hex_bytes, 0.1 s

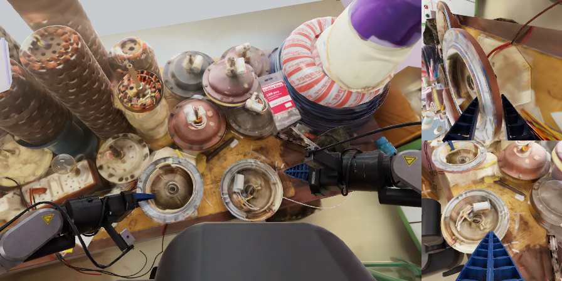R 220 662 179, -68 71 18, 26 0 97, 0. L -188 746 117, 70 66 27, -59 75 -30, 32. Camera 808, 0 92 38, 100 0 0

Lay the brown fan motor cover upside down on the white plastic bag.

800800800800800800FFF80180480B800800800FFF
